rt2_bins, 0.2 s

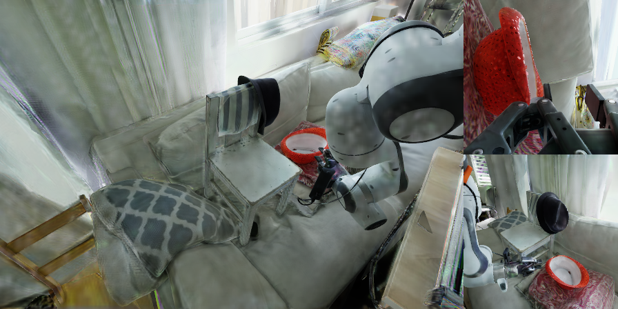R 484 -137 227, 80 -59 -5, -8 -20 98, 42. Camera 269 573 884, 52 -51 -69, -74 -67 -7

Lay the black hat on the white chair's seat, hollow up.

0 132 141 155 150 112 119 135
